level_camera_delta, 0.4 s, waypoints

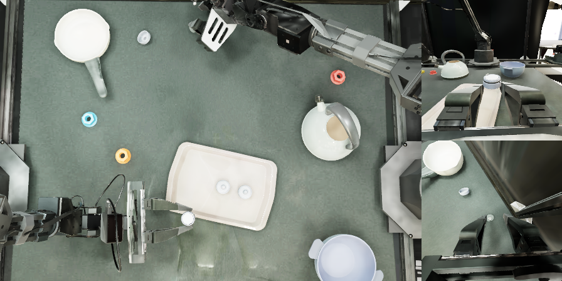R -5 815 362, -58 74 33, 49 -1 87, 37. L -24 761 -62, 100 -8 0, 0 0 -100, 24. Camera 856, 3 99 11, 100 -3 0

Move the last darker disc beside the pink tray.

R494516487499497497502 L500501501500499500491
